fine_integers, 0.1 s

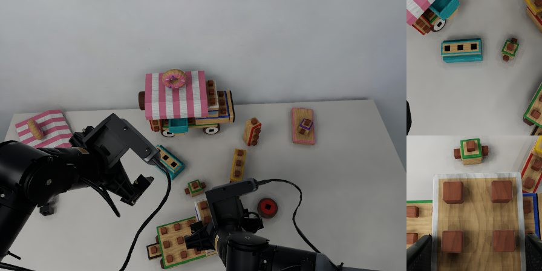R 201 -21 174, 50 12 -86, 22 -98 0, 63. L 277 141 306, 47 -29 -83, -70 -69 -15, 99. Camera 14 15 800, 54 -3 -84, -5 -100 0
20057,-2102,17432,-29506,-3238,-8159,6295,27681,14064,30557,26777,-11921,8771,9880

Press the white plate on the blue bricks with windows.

20062,-2072,16976,-29700,-3209,-8050,2231,27664,14065,30552,26777,-11922,8761,9940
